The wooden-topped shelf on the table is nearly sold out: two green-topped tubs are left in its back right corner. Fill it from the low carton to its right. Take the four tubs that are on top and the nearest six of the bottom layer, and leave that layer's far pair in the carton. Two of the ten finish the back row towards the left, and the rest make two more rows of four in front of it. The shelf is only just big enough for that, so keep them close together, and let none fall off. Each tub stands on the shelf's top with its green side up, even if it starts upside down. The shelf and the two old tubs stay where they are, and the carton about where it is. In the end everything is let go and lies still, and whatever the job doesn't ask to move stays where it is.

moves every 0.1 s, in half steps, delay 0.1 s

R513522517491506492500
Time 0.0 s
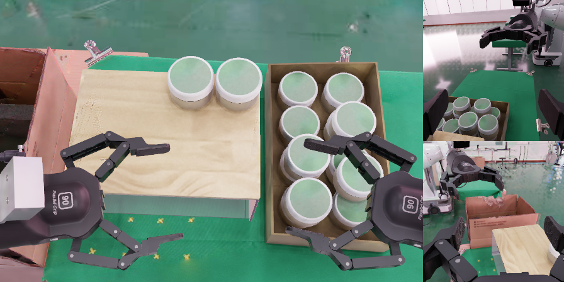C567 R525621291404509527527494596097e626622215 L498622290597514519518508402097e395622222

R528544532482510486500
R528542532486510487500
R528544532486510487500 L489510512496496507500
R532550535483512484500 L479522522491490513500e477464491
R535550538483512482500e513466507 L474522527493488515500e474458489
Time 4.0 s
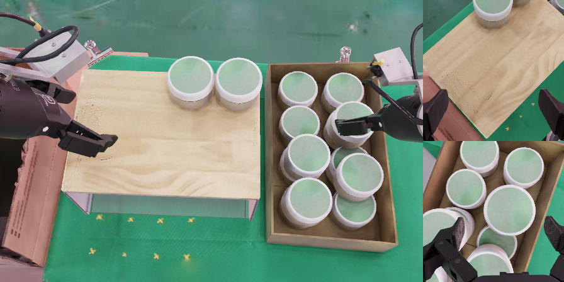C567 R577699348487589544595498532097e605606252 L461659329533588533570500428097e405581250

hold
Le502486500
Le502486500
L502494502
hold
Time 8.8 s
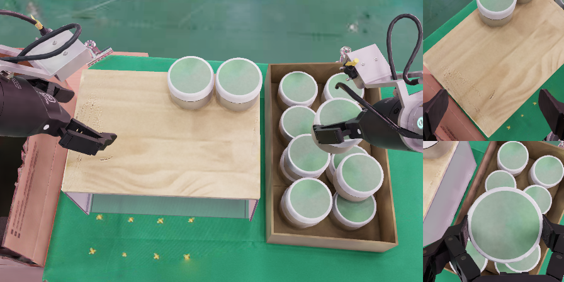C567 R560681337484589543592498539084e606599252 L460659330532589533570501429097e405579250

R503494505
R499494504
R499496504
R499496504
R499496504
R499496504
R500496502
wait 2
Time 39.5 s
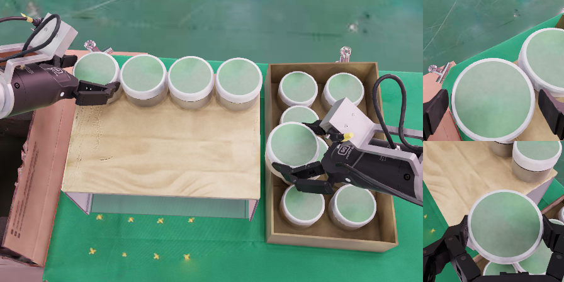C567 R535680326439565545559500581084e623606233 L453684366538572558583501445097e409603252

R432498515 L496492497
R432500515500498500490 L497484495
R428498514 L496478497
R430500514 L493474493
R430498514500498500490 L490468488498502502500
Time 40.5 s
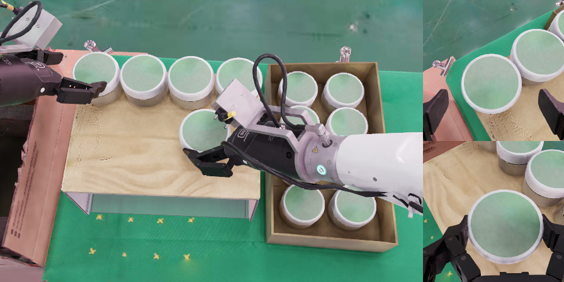C567 R499680332439566543559502581084e604606252 L449674360537576553581501442097e406594251

R431500517502504498490 L472482458492508509500
R430500512504502499490 L472484458493508507500
R431502519504504499490 L471488451490510508500
R432504521507504497490 L467492450490508508500
R444504515504502499490 L476492458493506507500
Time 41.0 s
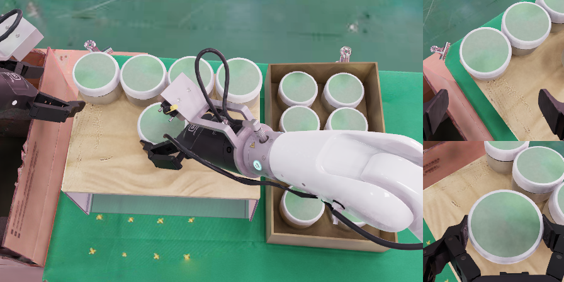C567 R481680336441566547562500578084e590609259 L442670348536583544576501435097e405588251

R460512516504500499490 L473496462493506507500
R474518519 L477496465493508507500
R477518514500502498490 L482496470495504505500
R480512510 L490496478497504504500
R488510510 L486500481497504504500
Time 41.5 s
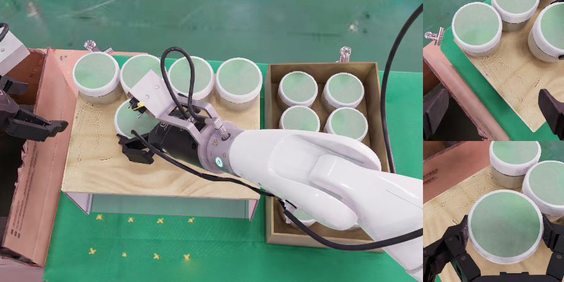C567 R472683340442565549563498577084e580611262 L438670339534587537572501431097e404584250

R496510509 L487500485
R499510506 L488498487498502502500
R497510505 L489498485495502503500e504488503
R499510506 L492498488
R499508506 L500496490498504502500
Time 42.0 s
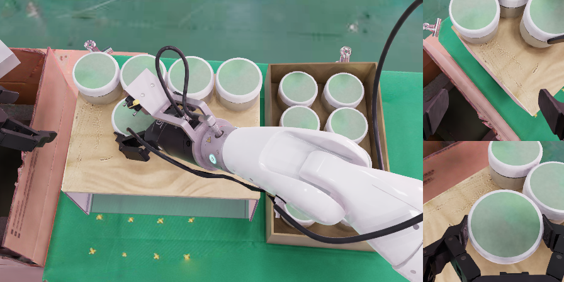C567 R471685342442565549563498577084e577611262 L434670335532589534571501430097e404583249

R497506504 L498498491
R498504502 L499500496
hold
hold
hold
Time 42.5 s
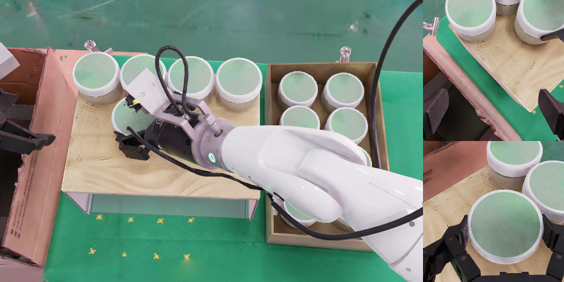C567 R471686342442565549563498577084e576612262 L434669334532589532570501429097e404582249

hold
R500502500502500500514
R500500500502500500514
R502500498500500500511
R506502499
R511482496
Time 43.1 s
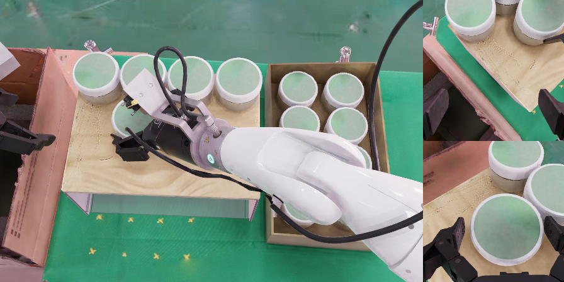C567 R470686342442565549563498577096e577612262 L434669334532589532570501429097e404582249

R513460495
R538456495496506497500
R561468490491510494500
R558480493493510494500
R558496495493510494500
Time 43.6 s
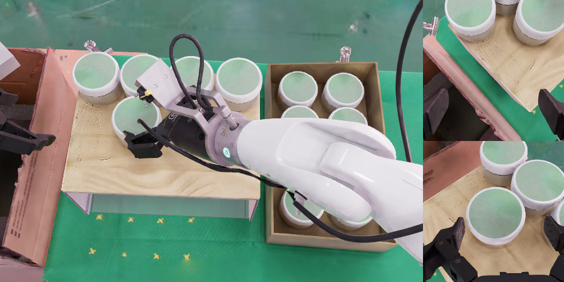C567 R479678340446568549567499575096e582605263 L434669334532589532570501429097e404582249

R567512493491510494500
R576516495489512494500
R552510496493508496500
R549510498495508497500
R560516496493510494500
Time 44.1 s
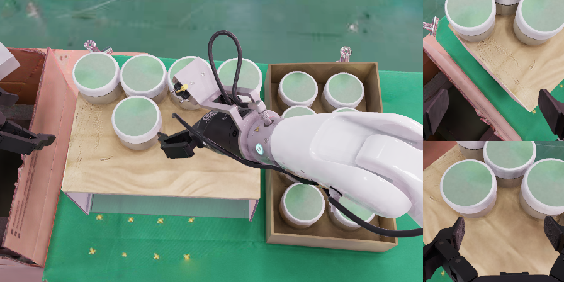C567 R493680339453574548573502569096e588602261 L434669334532589532570501429097e404582249

R574520497491514494500
R550514496493510496500
R552518494493508494500
R562518494493510493500
R578524496491514492500
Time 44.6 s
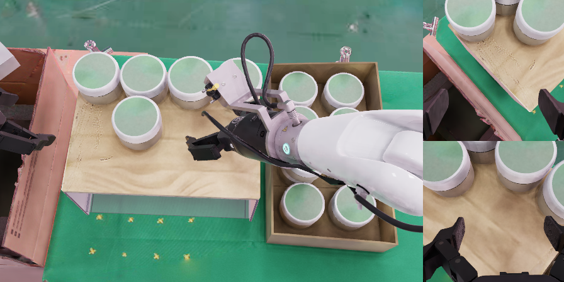C567 R507684337460579546579504562096e593600260 L434669334532589532570501429097e404582249

R552516496495508495500
R552516496495508495500
R564518497493512494500
R576524495491514492500
R554516497493510494500
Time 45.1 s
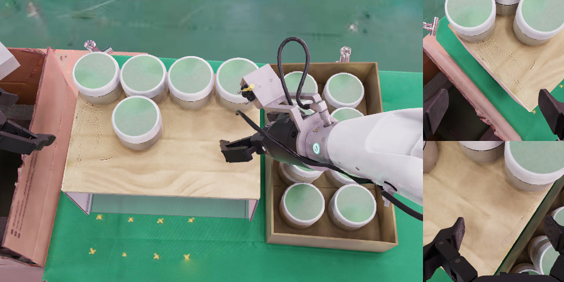C567 R523689336468584545584503554096e598599258 L434669334532589532570501429097e404582249

R552516496495510495500
R564518497495512495500
R579524494493514493500
R554518495495510495500
R550522496495510495500
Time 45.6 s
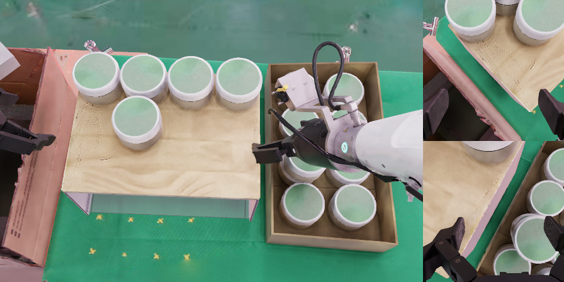C567 R537693335476587543589502545096e601598256 L434669334532589532570501429097e404582249

R560528496493512493500
R567532493493514493500
R544522495495510495500
R531524496497506495500
R525528497497506495500
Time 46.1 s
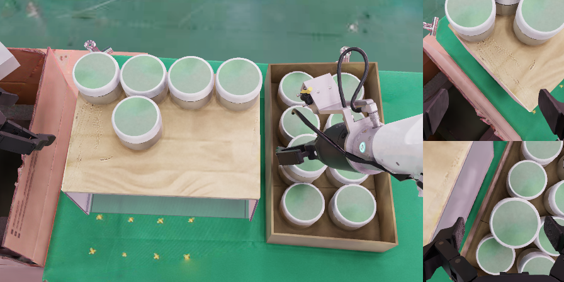C567 R549698334484590540593500537096e603599255 L434669334532589532570501429097e404582249

R524532495497508495500
R519524498496506497500
R515518499
R506516499
R503518496
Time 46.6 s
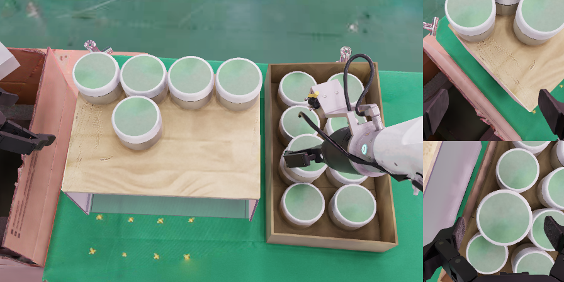C567 R554703333488591539594499533096e602601255 L434669334532589532570501429097e404582249

R504518499
R506518499500502498500
R506518499
R502512498
R500506500
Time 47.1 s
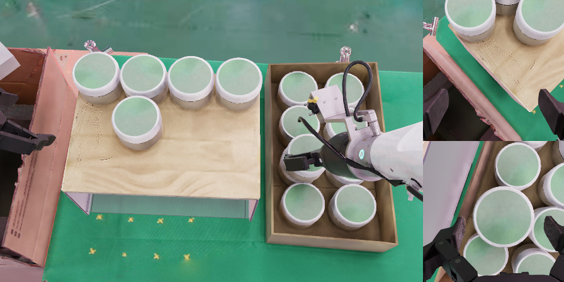C567 R554707333488591539595498532096e602603255 L434669334532589532570501429097e404582249

hold
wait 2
R502516502
R499524504
R500526502
R499518504
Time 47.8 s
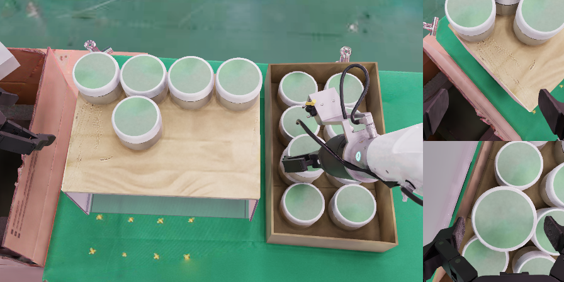C567 R554711334488591539595498533096e601604255 L434669334532589532570501429097e404582249

R501514504
R499512504
R499514504
R499516504
R500514502
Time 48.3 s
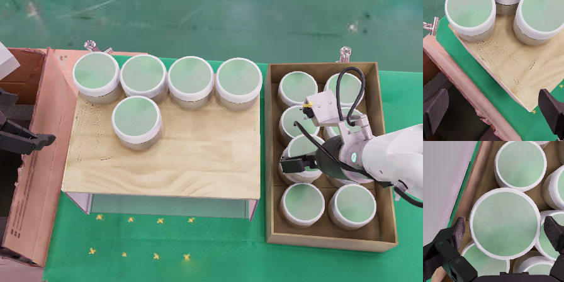C567 R554714335488591539595498533096e600606255 L434669334532589532570501429097e404582249

R500508500
hold
hold
hold
R500502500500500500474
R500502500500500500474
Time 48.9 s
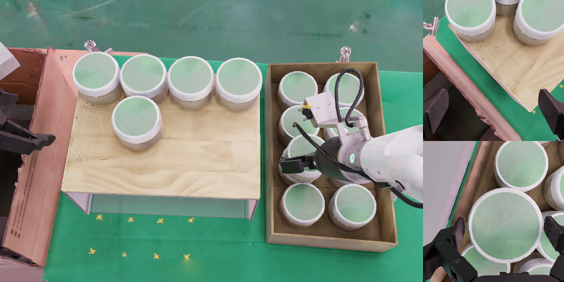C567 R554715335488591539595498533093e599607255 L434669334532589532570501429097e404582249

R500500500500500500482
R500500500500500500488
R500500500500500500488
R500500500500500500488
R500478500
R498456498
R493430494500494500490
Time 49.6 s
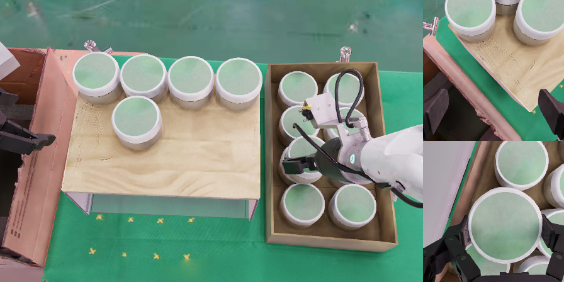C567 R554714334489592538594498533084e599606255 L434669334532589532570501429097e404582249

R488416489500486500490
R480410478500482500490
R476408469498480500490
R475410464498480500490
R474412466500482502490
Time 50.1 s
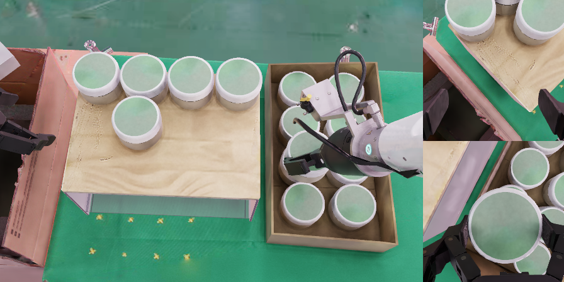C567 R550694327485593534588497547084e602594256 L434669334532589532570501429097e404582249

R476424467500482500490
R477430471498484500490
R485458485500490500490
R492482500
R500494502
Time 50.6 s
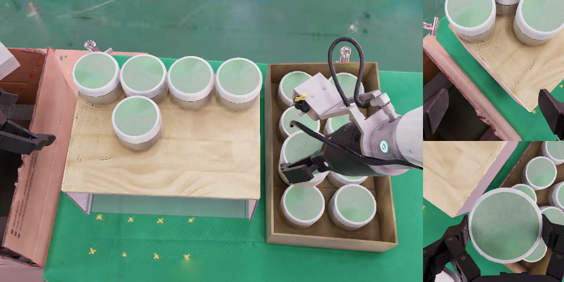C567 R545680321481593531582498558084e603585255 L434669334532589532570501429097e404582249

R499494504
R499496504
R500496502
R500496502
R499496504
R500496502
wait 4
R469500504
R440502506502496502490
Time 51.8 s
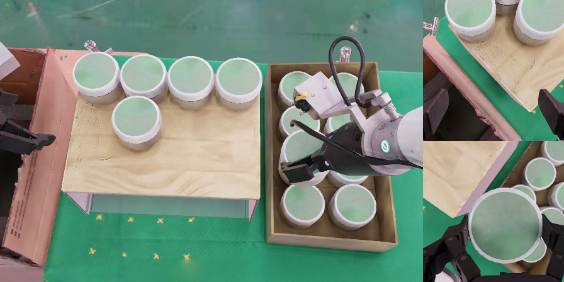C567 R545679321481593531582498557084e603585256 L434669334532589532570501429097e404582249

R451502502502494502490
R456506503500496500490
R442508507500496500490
R436508503
R443512507502496500490
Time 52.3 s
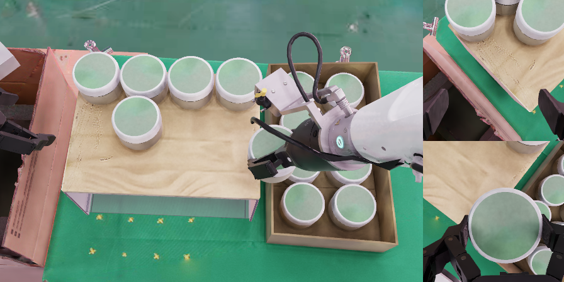C567 R530679323478592532580498560084e594585260 L434669334532589532570501429097e404582249

R449516508502494500490
R452516507
R465518509
R472518509
R480516506
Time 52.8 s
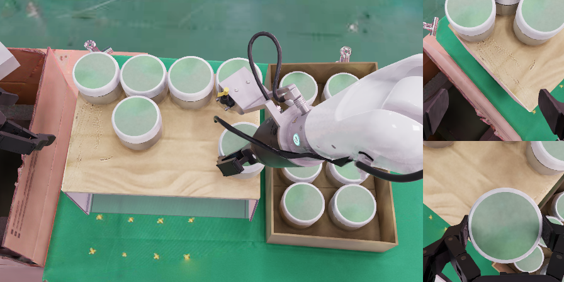C567 R519681326476592532578498562084e586587264 L434669334532589532570501429097e404582249

R483514505500498500490
R489512504
R491514502
R493516503
R493516505
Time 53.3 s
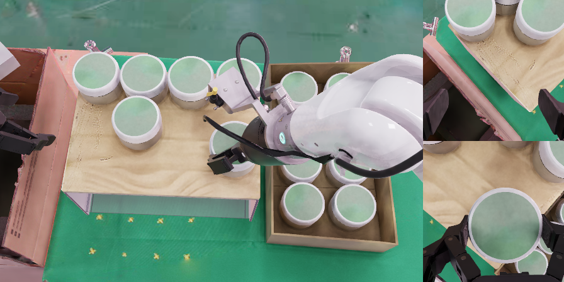C567 R515684327476591532578498563084e583588265 L434669334532589532570501429097e404582249

R493516505
R495512503
R498508500
R500504498e502492500
R500504498e502492500
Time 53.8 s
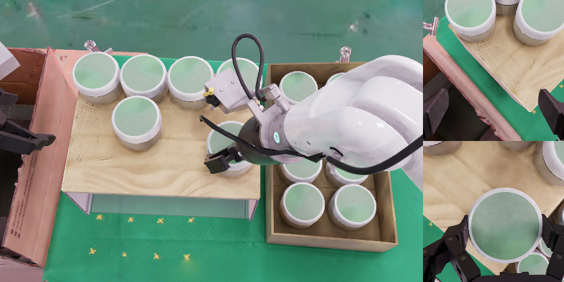C567 R514686328476592532578498563084e581590265 L434669334532589532570501429097e404582249

hold
hold
hold
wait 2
R500502500500500500514
R500500500500500500514
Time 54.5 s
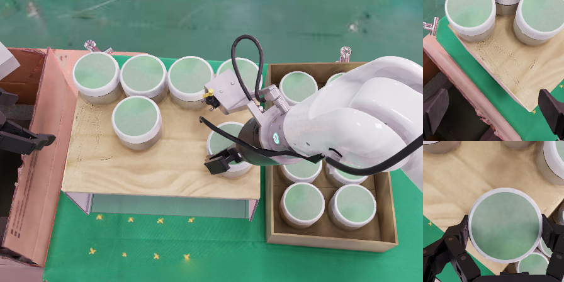C567 R514686328476592532578498563084e581589265 L434669334532589532570501429097e404582249

R500500500500500500511
R502500498
R505480495
R510462492
R530452504502508500500 L525502497
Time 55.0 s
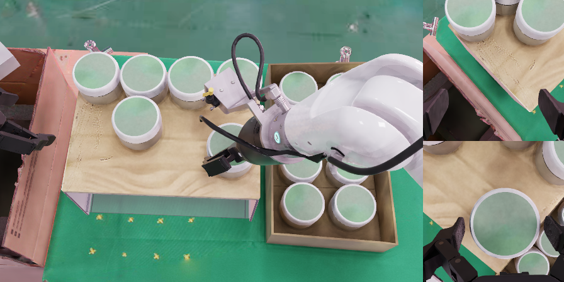C567 R515684327476592532578498563096e582587265 L434669334532589532570501429097e404582249

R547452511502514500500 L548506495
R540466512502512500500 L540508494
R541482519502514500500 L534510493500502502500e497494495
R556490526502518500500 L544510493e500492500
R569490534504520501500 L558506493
